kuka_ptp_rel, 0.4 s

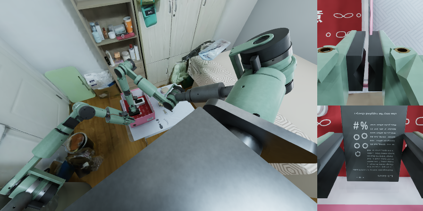R joints 141 -100 -86 -66 1 114 124, 576 -158 97, -1 0 -100, -97 24 1, 46. L joints 38 101 -41 -66 -59 70 39, 483 -102 103, -15 -55 -82, -97 25 0, 3. Torso joints 597. Base. Head -38 55. Camera 95 -40 787, 45 -34 -82, -61 -79 0

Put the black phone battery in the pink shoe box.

R: PTP_REL {A1 -1.38, A2 -0.04, A3 0.14, A4 3.23, A5 0.00, A6 -4.56, A7 0.18}
R: GRIP(42.9)
L: GRIP(0.0)
